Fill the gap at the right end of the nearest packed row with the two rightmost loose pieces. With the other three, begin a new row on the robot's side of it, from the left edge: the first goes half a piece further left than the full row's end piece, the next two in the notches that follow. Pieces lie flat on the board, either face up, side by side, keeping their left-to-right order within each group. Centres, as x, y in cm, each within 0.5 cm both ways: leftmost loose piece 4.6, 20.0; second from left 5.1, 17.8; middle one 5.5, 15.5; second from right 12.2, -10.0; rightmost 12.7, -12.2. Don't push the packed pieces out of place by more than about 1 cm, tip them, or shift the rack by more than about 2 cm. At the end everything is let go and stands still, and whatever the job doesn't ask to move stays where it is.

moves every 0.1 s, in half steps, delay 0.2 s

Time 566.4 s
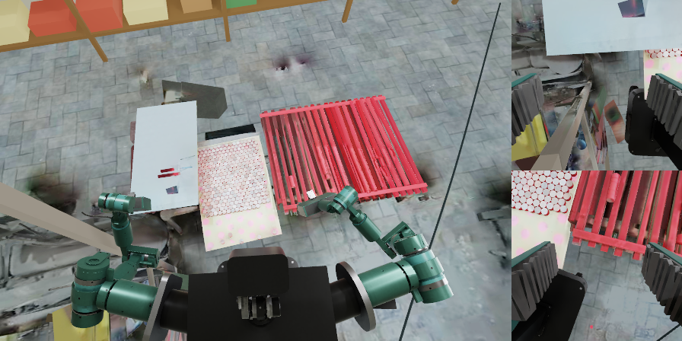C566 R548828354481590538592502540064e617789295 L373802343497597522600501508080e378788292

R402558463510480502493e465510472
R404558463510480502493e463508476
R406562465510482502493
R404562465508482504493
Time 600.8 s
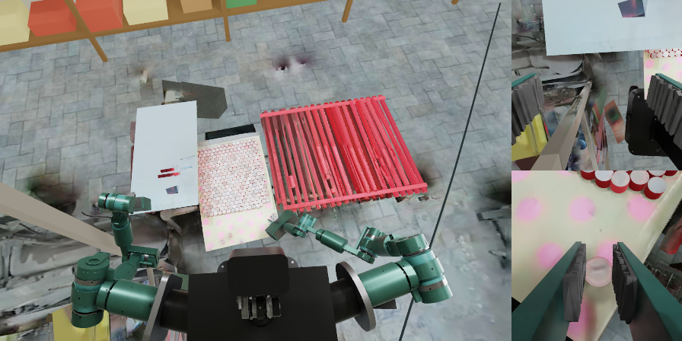C566 R511884354464583543574497567020e595790294 L373802343497597522600501508080e378788292

R480506575502504502500
R488516541
R493520520
R496510508
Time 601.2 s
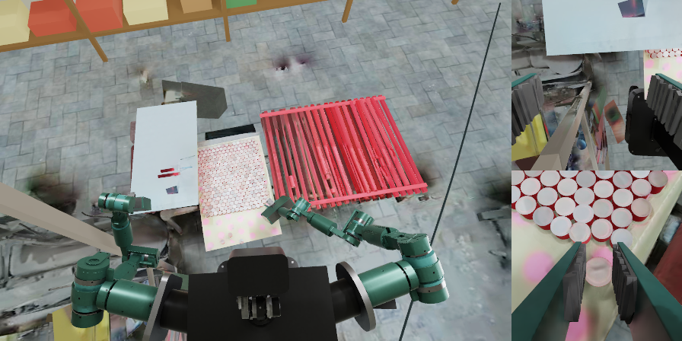C566 R508885372466583545576496564020e583783307 L373802343497597522600501508080e378788292

hold
hold
hold
hold
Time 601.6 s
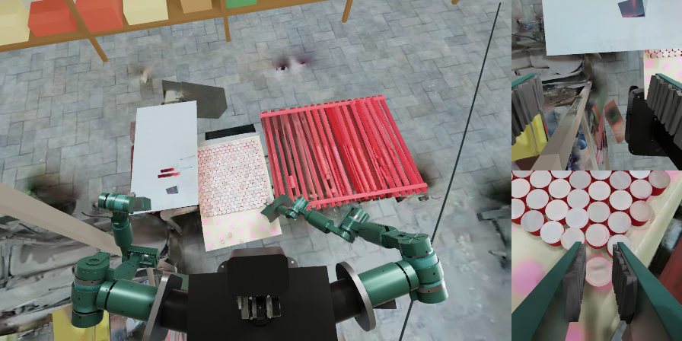C566 R507887374466583545576497564020e579781309 L373802343497597522600501508080e378788292

R498506498
R498512496
R498510496
R498510498
R500506500
R500502500
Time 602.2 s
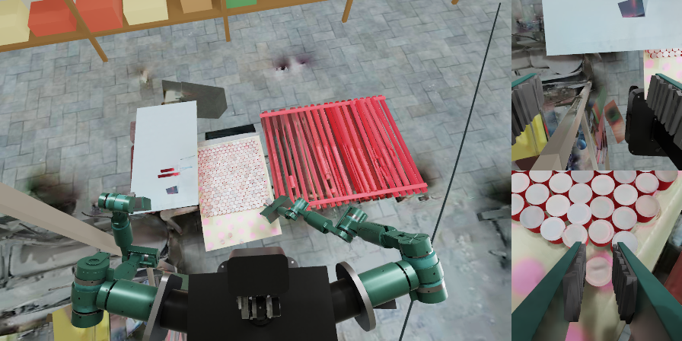C566 R507889373466583545577497564020e577780310 L373802343497597522600501508080e378788292

R500502500500502500514
R500502500500502500505
R507500488
R517500479
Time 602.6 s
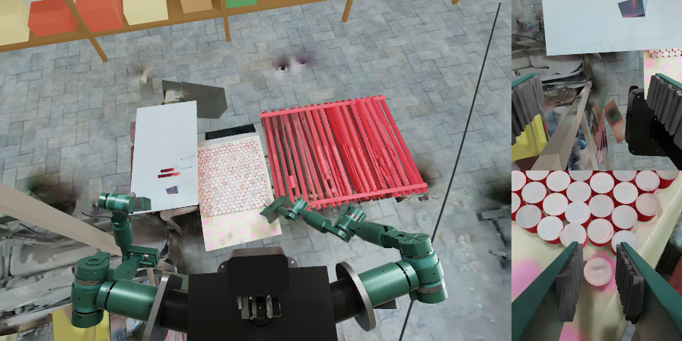C566 R507890373466583545577497564026e576780310 L373802343497597522600501508080e378788292

R523506473500500500489
R525506471500500500489
R513504487500500498478
R502504504498500498481
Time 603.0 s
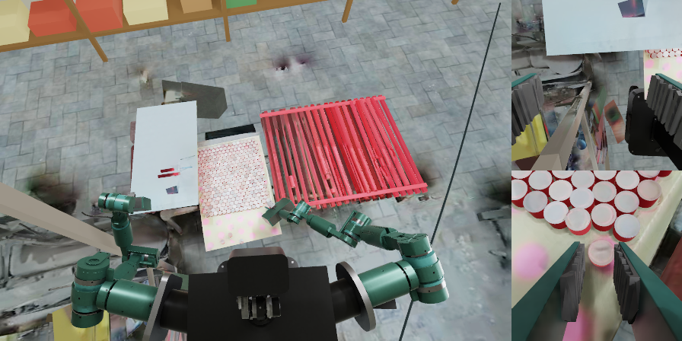C566 R509889369465582545577497564020e582783306 L373802343497597522600501508080e378788292

R494500510500500500490
R491498512
R492500510
R492500510
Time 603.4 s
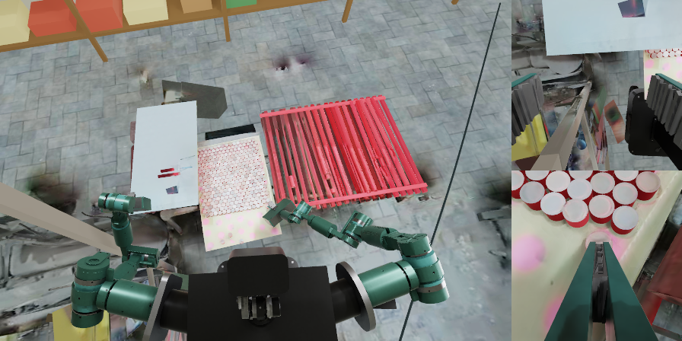C566 R510890369466583545577497564000e583784306 L373802343497597522600501508080e378788292

R494500510
R494500508
R496500506
R496500506
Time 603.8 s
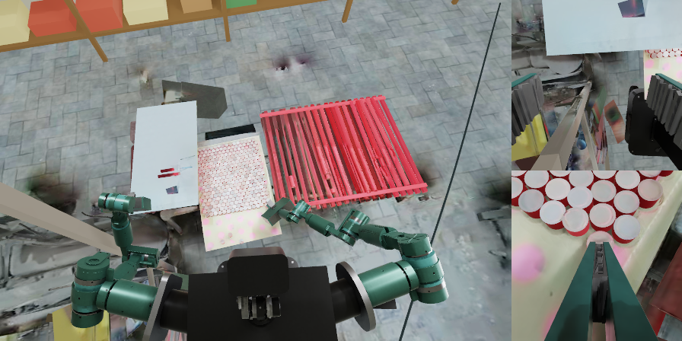C566 R508890371466582545577496564000e579782307 L373802343497597522600501508080e378788292

R498500504
hold
hold
hold
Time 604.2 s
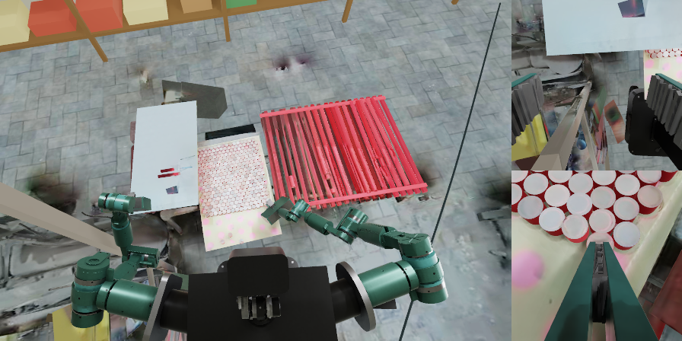C566 R508890372466582545577496564000e579781308 L373802343497597522600501508080e379788292

R506484490 L516512497504496500494
R513466483 L532524494506494500494
R532450458500500500514 L559542487506492502492
R549436436498500500510 L581558482508490502494
R556438431498500498524 L591568479510490502492
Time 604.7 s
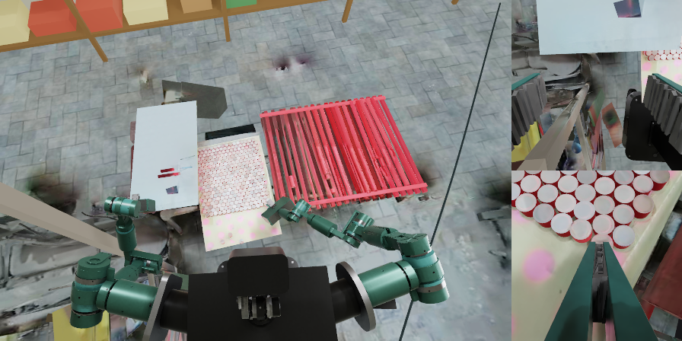C566 R509884369465582545577497564002e587785304 L378806342496597525599501511074e382790285

R554446431500500498518 L591570479510488502494
R541452446500500498530 L593572477510488500492
R534458460500500498521 L591574477512486503493
R519468477500500500531 L589574476512486503491
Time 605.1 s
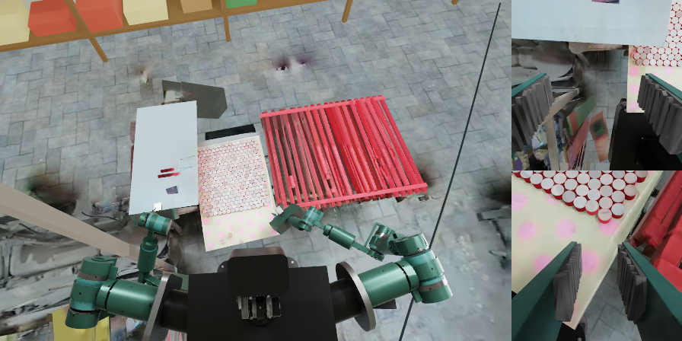C566 R519871354465583544577497564031e606790294 L397819339492594533598501521064e393794264

R510476493500502500522 L591574479512488503494e503492438
R506488498500502500512 L589576478512486503492e492494462
L583578480512488505493
L581580482512488505492
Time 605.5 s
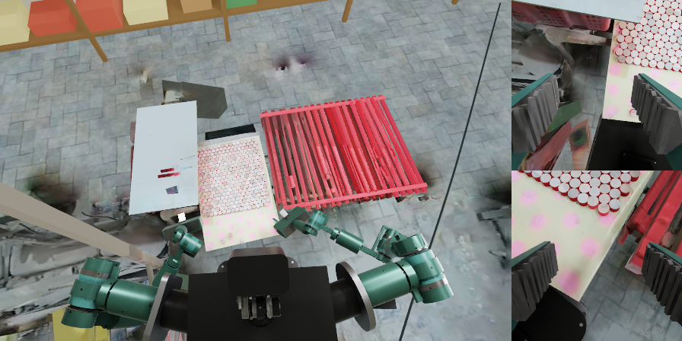C566 R522864350466583545577497564065e612790291 L418836335486590540595500533054e400792247

L583582482512488503494e516498507
L577586484512490503492e511502527
L571588487512492503493
L559588489508492502492
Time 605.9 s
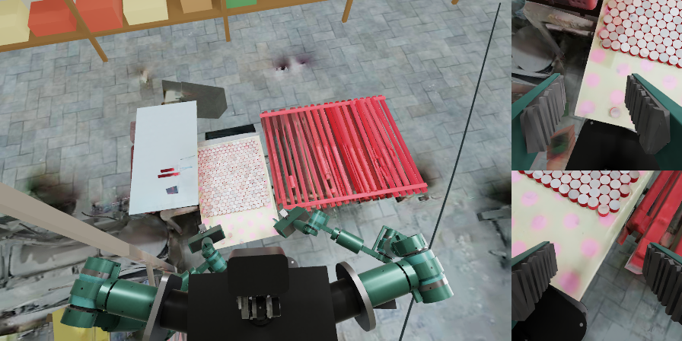C566 R522864350466583545577497564066e613790291 L436854330480586546590499543044e404791244

L546586492508492502494e534498548
L528574497506494500500e519500551
L512562501
L506542502
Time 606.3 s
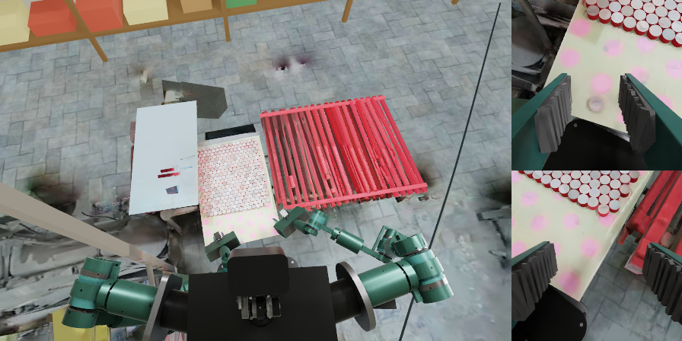C566 R522864350466583545577497564066e613790291 L447873327475583550587497549036e411790251

L504528502
L500514500
Le495502512
Le495502512
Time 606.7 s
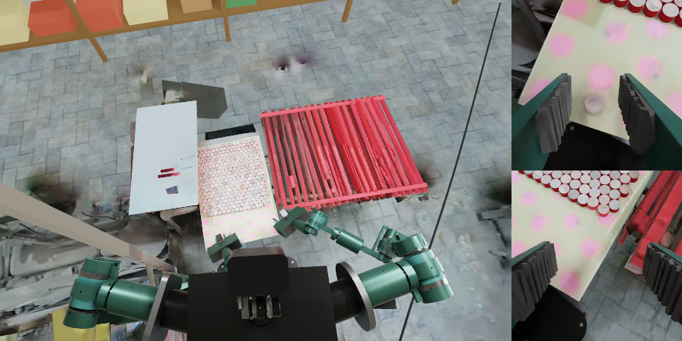C566 R522864350466583545577497564066e613790291 L448882328475582551587497549035e413790256

hold
hold
hold
hold
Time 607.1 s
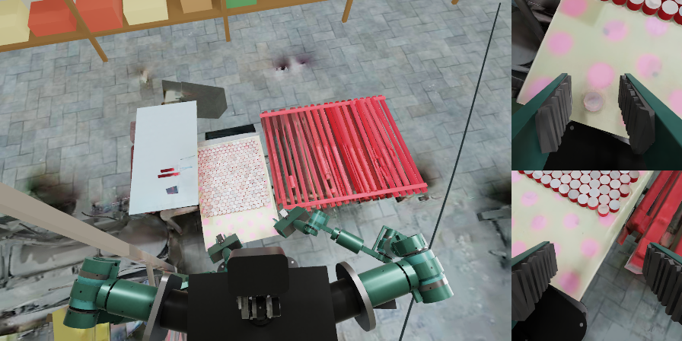C566 R522864350466583545577497564066e613790291 L448882328475582551587497548035e413790257

hold
L500510502
L498520502
L498528500
L498534502
L500530502
L500524502e511496525
